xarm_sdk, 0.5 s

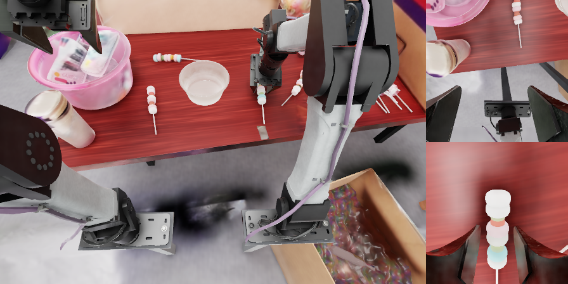R 438 -188 20, 43 -2 -90, -7 -100 0, 43. L 279 241 308, 45 1 -89, 0 -100 -1, 87. Camera -83 -3 566, 50 -3 -87, -3 -100 1
right.set_servo_cartesian([437.8, -187.7, 20.3, -179.7, -25.4, -3.8])
right.set_gripper_position(420)
left.set_servo_cartesian([279.1, 241.4, 307.8, -179.2, -26.9, -0.3])
left.set_gripper_position(850)

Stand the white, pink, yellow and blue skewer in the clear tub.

right.set_servo_cartesian([437.4, -188.6, 19.6, -179.7, -25.6, -3.9])
right.set_gripper_position(187)
